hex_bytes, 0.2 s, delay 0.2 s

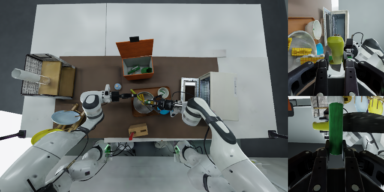R 34 644 16, -99 4 14, -15 -2 -99, 24. L -66 665 64, 98 20 6, 20 -98 -3, 30. Camera 874, 0 100 9, 100 0 0

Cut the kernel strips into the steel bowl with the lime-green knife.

800800800800800800FFC7FB7FA7FA80A7FE805FEC
